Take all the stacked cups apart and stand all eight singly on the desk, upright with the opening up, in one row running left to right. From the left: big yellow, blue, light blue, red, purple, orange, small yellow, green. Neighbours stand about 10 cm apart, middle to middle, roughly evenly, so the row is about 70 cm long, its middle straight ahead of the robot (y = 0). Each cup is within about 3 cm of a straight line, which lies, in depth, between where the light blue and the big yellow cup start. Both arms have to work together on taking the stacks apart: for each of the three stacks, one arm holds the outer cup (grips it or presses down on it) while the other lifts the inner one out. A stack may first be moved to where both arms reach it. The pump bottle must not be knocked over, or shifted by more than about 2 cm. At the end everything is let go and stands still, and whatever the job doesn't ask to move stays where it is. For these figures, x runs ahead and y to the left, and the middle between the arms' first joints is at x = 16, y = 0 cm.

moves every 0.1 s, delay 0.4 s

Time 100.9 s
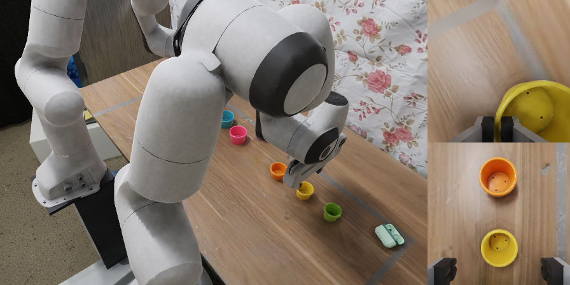C545 R563690407500600500577500564077e506555352 L478696529501600501599498516006e430563463

L494495498
L495495498
L497494499
L499496498
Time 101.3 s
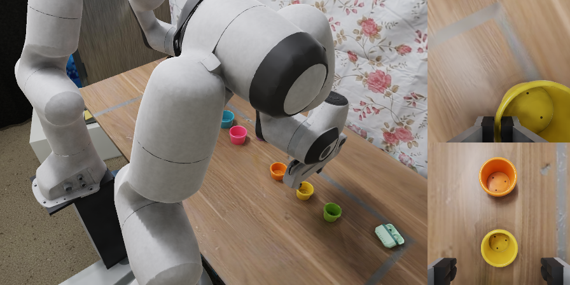C545 R563690407500600500577500564077e506555352 L478693530502600501599498517006e428561462

L500498498
L500500497
L500501497
L500502498
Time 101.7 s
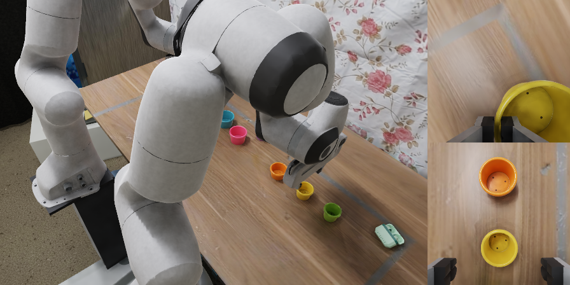C545 R563690407500600500577500564077e506555352 L476692530500600500599500515006e427560462

hold
hold
hold
hold
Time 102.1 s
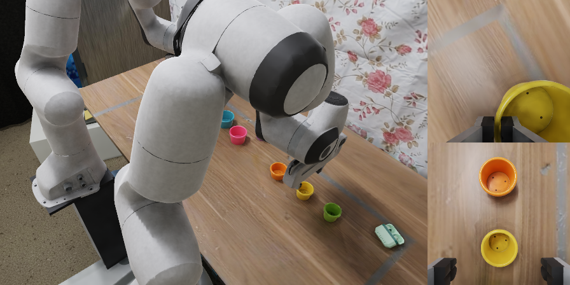C545 R563690407500600500577500564077e506555352 L476692529499600500599501515006e427560462

hold
hold
hold
L494500497500497499500
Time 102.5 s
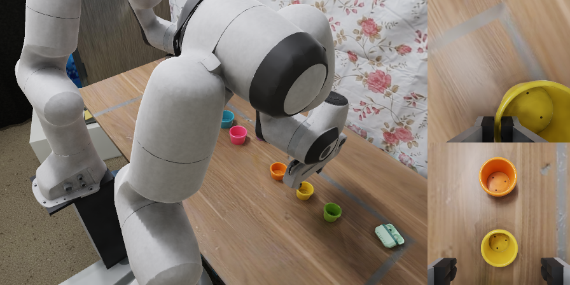C545 R563690407500600500577500564077e506555352 L476692529499600500599501516006e427560461

L488500494500495499500
L478500489500490499500
L471500485500486499500
L468502483500483499500
L470503482500483498500
L479503485500487498500
L485506488501491498500
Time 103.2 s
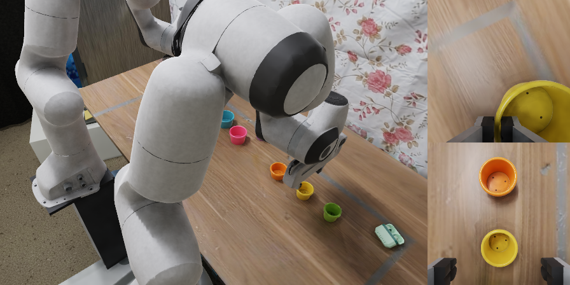C545 R563690407500600500577500564077e506555352 L472692528499600499598502521006e426559461

L490508491501493498500
L493510493501494498500
L495509495500495498500
L498509497500497499500
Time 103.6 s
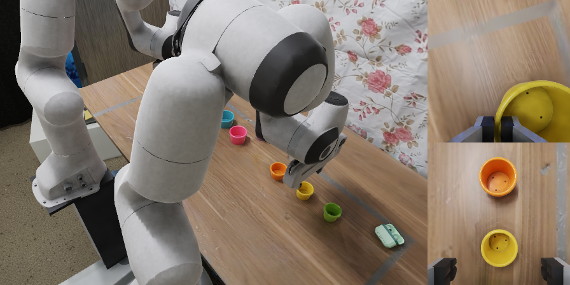C545 R563690407500600500577500564077e506555352 L464694524498600499594502535006e423557459

L500510499
L502512501
L503512502
L503514502
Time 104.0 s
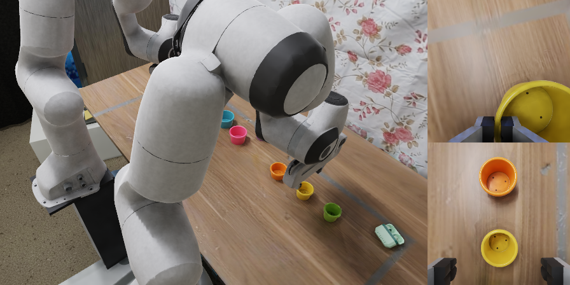C545 R563690407500600500577500564077e506555352 L461696521499600500592501540006e423557459

L503515502
L504513502
L504511502
L504509502
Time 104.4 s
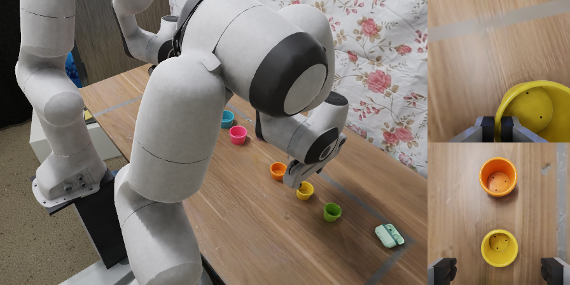C545 R563690407500600500577500564077e506555352 L460697521499600500591501540006e423557459

L505507503
L504506503
L503505504
L501503504
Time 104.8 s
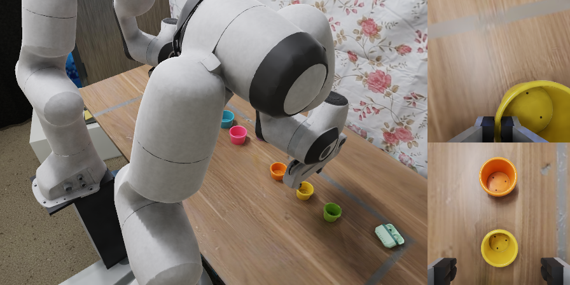C545 R563690407500600500577500564077e506555352 L460699521498600500591502541005e425558460

L500501504
L499500502
hold
hold
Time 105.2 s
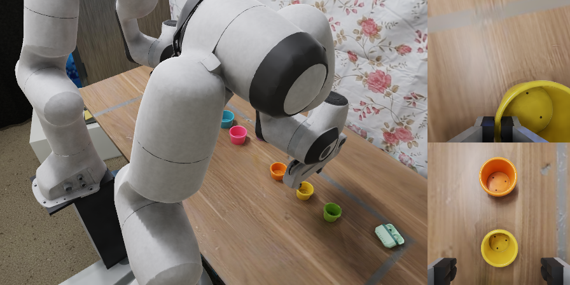C545 R563690407500600500577500564077e506555352 L461700521499600500591501542005e426559461

hold
hold
R496500510 L500499499500500500540
R493500519500499500500 L500498499500500500540
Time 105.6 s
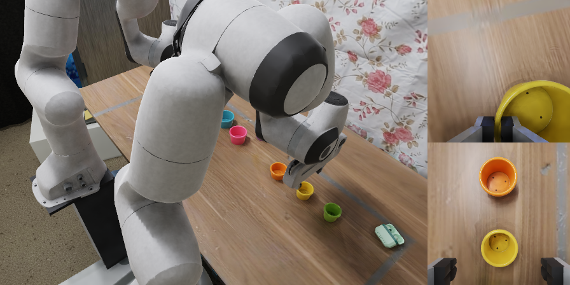C545 R563690407500600500577500564077e506555352 L461701522500600500591500541005e426560462

R488501533500497500500 L499498499500500500540
R486502544500496500500 L499498499500500500540
R487503548500495501500 L499497499500500500527
R488505550499495501500 L499494499500500500511
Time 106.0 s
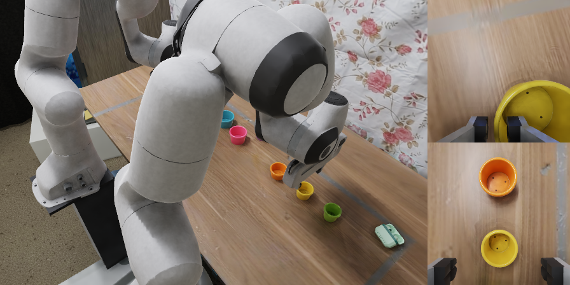C545 R562690407500600500577500564077e506555352 L461701522500600500591500541028e426560462

R489507550499495502500 L499490499
R489508551498494502500 L499487499
R493508539498496502500 L499487499
R493508540498496502500 L499480498
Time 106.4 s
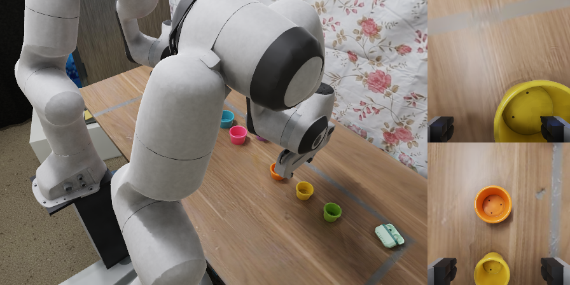C545 R557689418502600501574498567077e505556356 L461701522500600500591500541079e426559462

R493507542498495502500 L498475497
R491507547498494502500 L497470497
R493506539498495502500 L497473496
R492507541498495502500 L497467494
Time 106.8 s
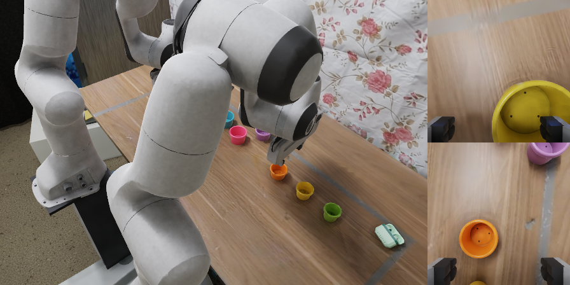C545 R553690430502600501571498571077e506558361 L462700522500600500591500541078e425559461

R491507543498495502500 L497461492
R490507548498495502500 L497455490
R492506540498496502500 L497461489
R491506541498496502500 L496457488
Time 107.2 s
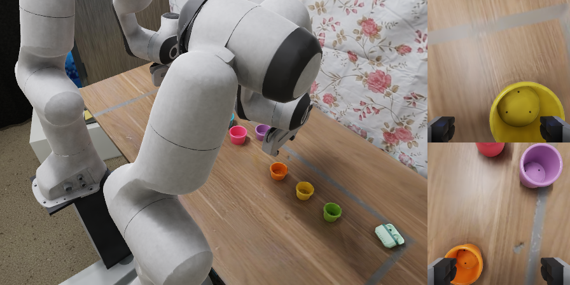C545 R550691441502600502567497575077e508561366 L462694523501600500592499540078e422556459

R491507542498496502500 L496454488
R491506546498496502500 L495450488
R491506543498497502500 L496445488
R493506538497497502500 L496443488
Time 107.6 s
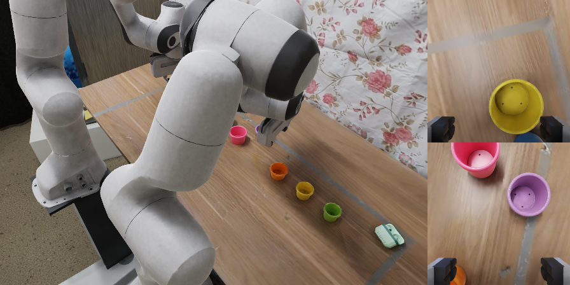C545 R546691452502600502563497578077e508565371 L463685524501600500592499539078e417552454

R495506532497498502500 L496444488
R498505523498499502500 L496448489
R500504516 L496455491500497501500
R501504510 L497462492500497502500
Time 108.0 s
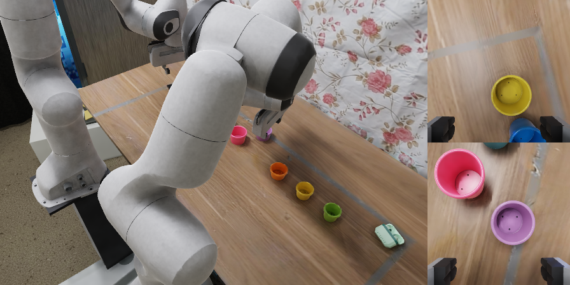C545 R543692462502600502560498580077e509568375 L463672523501600500592499539078e409548448

R501503507 L497469493500497502500
R501502506 L497475493500498503500
R500501506 L497480494500498503500
R500501504 L497483494500498503500
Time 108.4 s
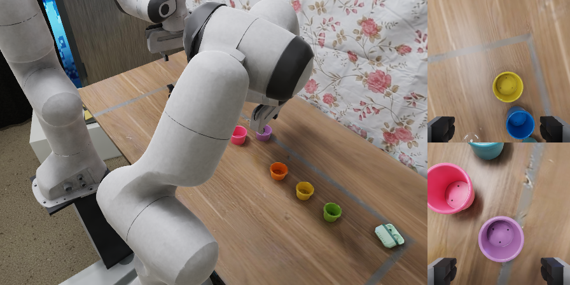C545 R541693468501600502559498581077e509571379 L463658521502600500592498539078e400545442

R500501502 L497484494500497502500
L497485494500497502500
L497484494500497502500
L497484494500498503500
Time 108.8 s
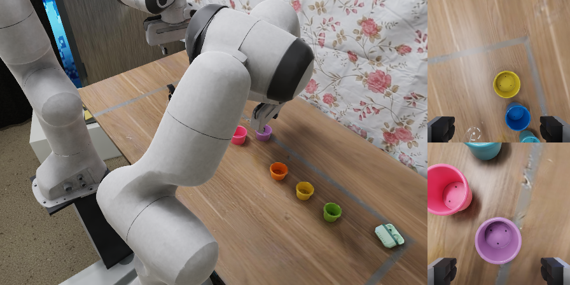C545 R542693469500600500559500581077e510573379 L463652521502600500592498539078e397545439

L497487494500498503500
L498490494500498503500
L498493494500497503500
L497495495500497503500
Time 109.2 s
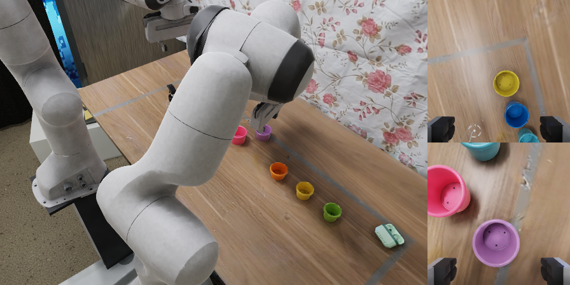C545 R542694470500600500559500581077e510573380 L463649521502600500592498539078e395544438

L497495495500497503500
L497495495501498503500
L498495496
L498496497
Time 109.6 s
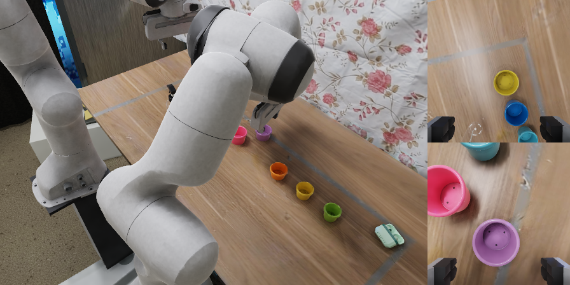C545 R542694470500600500559500581077e510573380 L463648521502600499592498539078e395544437

L498498498
L498500499
L498501500
L499502500
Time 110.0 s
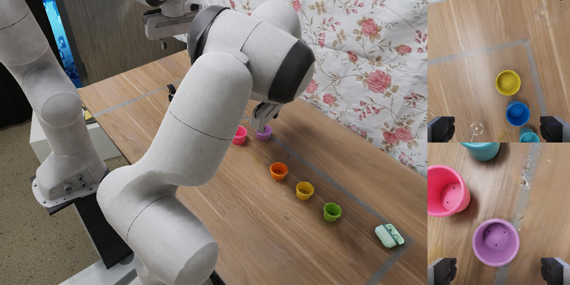C545 R542694470500600500559500581077e510573380 L463647520500600500592500540078e394544437

L499502499
L500502499
L500502499
hold
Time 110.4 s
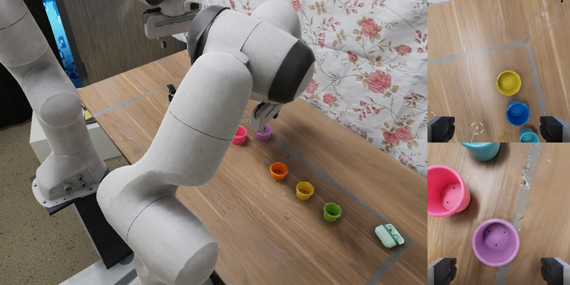C545 R542694470500600500559500581077e510573380 L463646520500600500591500541078e393544436

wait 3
R495505502
R491513504
R490519505
R491524506
R494524508
R498523508
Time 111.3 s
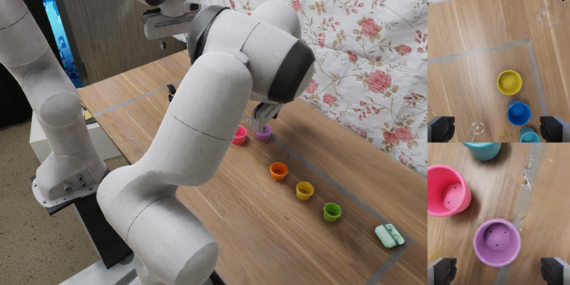C545 R541694469500600500558501581077e510573380 L463646519499600500591501541078e393544437

R501520507
R503516507
R503514508
R503512509
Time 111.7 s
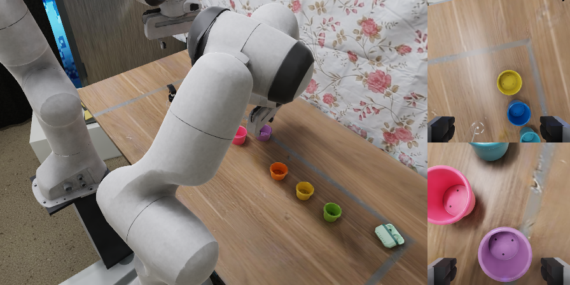C545 R539697469499600499558502582077e511574381 L463646519499600500591501541078e393544437

R502511509
R502510509
R502510509
R503510509
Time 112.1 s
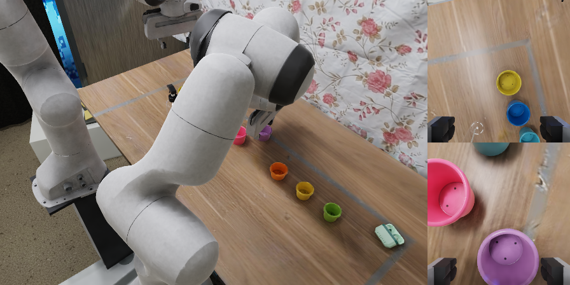C545 R538700468499600499558502582077e511576382 L463646519500600500591500541078e393544437

R503509509501501499495
R503509508501501499495
R502506507500501499494
R502503505500500499494
R501501503500500500494
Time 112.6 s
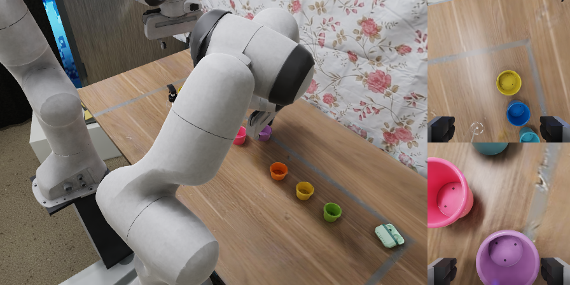C545 R538701469499600499558501582077e511576382 L463646519500600500591500541078e393544437

R501499501500500500494
R501498499500500500494
R500498498500500500494
R499498498500500500494
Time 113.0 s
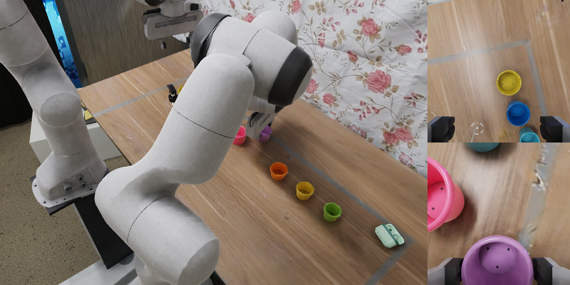C545 R539703471500600500558500581062e511578384 L463646519500600500591500541078e393544437

R499498498500500500495
R499498498500500500495
R499495498500500500507
R499492498
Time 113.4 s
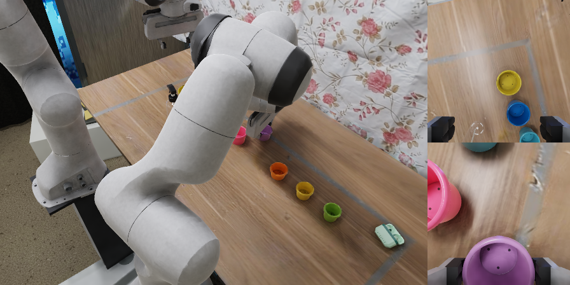C545 R539703471500600500558500581059e511579384 L463646519500600500591500541078e393544437

R499485498
R499478498
R500470496
R500464494
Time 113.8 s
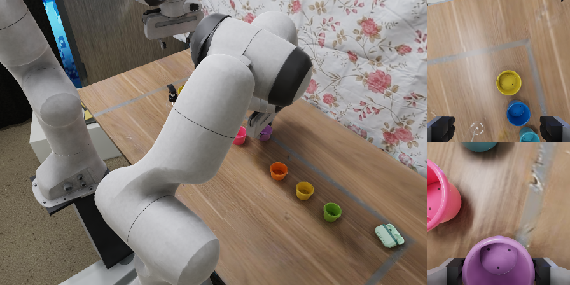C545 R539703471500600500558500581059e511579384 L463646519500600500591500541078e393544437

R498471492
R497479491
R495489490498500503500
R493495490498500503500
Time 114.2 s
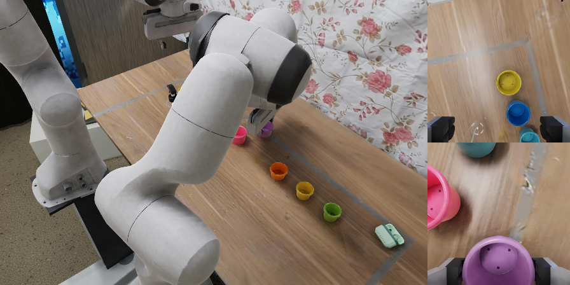C545 R540699472502600501558498581059e511577383 L463646519500600500591500541078e393544437

R493496491498500503500
R493496491499500503500
R495495493499500503500
R497495495
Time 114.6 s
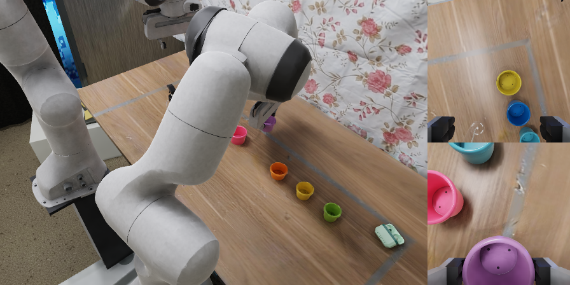C545 R541694472503600501558497581059e510574381 L463646519500600500591500541078e393544437

R499496497
R500498499
hold
hold
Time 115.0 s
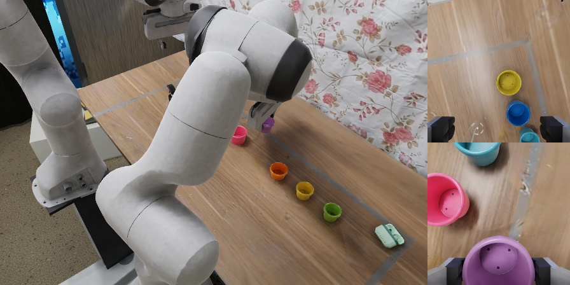C545 R540694471501600500559500580059e509573381 L463646519500600500591500541078e393544437

hold
hold
hold
hold
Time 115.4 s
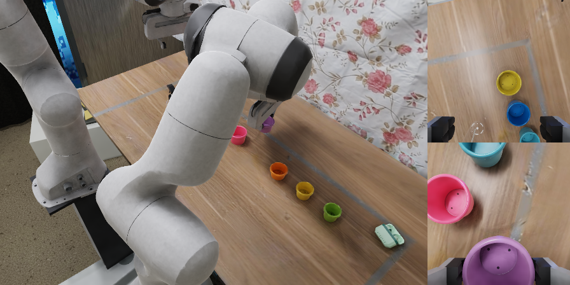C545 R539693470500600500559500581059e509572380 L463646519500600500591500541078e393544437

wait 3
R498502492500502500500
R495503484500504500500
R490503470500508500500
R486501459501513499500
R488498463501513498500
R487498459501514498500
R487499460502515497500
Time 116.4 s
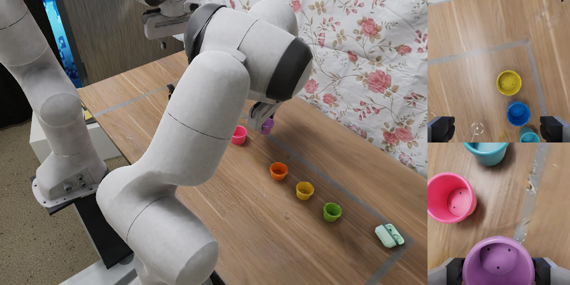C545 R539694468499600499559502581059e509572379 L463646519500600500591500541078e393544437

R487500461502515497500
R489504466502513498500
R491505472502510498500
R493506479502508498500
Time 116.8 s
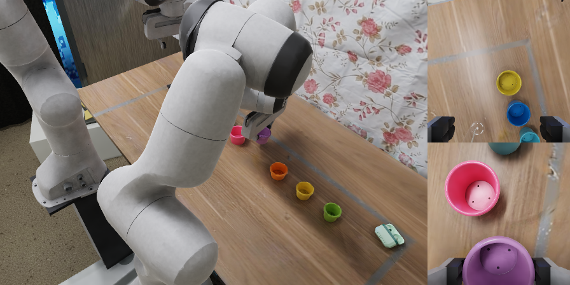C545 R536695459498600498566503575059e508568376 L463646519500600500591500541078e393544437

R496505484502507498500
R497506490502506498500
R499506494502504498500
R500506497501504498500
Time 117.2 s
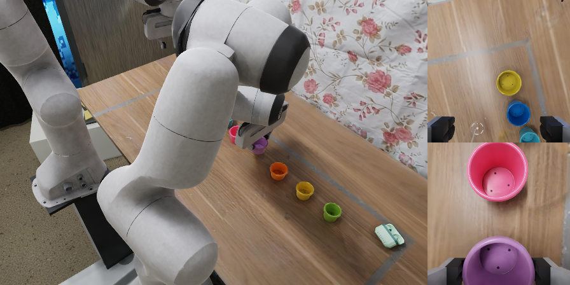C545 R532698449498600498574503567059e505565373 L463646519500600500591500541078e393544437

R500507498501503497500
R500509500501503497500
R500511501502502497500
R499510502502502498500
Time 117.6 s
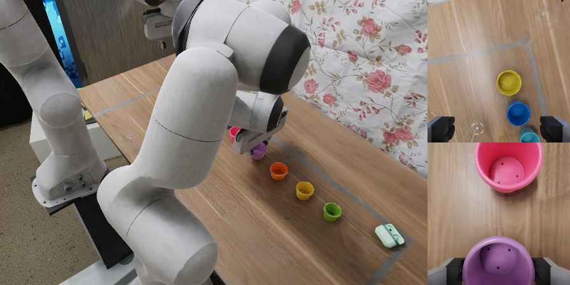C545 R531700446498600499576503565059e505564373 L463646519500600500591500541078e393544437

R500508502502502498500
R501506502501502498500
R501505502501502497500
R501505502501502497500
